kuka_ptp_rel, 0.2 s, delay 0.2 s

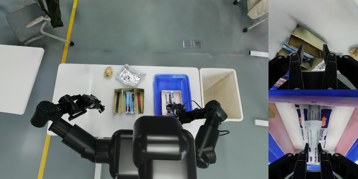R joints 63 -25 -38 91 -56 -25 -36, 329 -228 72, 51 3 -86, -6 100 0, 20. L joints -95 59 45 -111 93 -22 -3, 273 289 206, 17 -19 -97, 76 65 0, 42. Camera 34 57 1351, 30 1 -95, 4 -100 0

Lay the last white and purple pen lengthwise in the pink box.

R: PTP_REL {A1 0.66, A2 1.38, A3 -2.58, A4 -1.16, A5 2.70, A6 -1.64, A7 2.15}
R: GRIP(33.2)
L: GRIP(41.6)
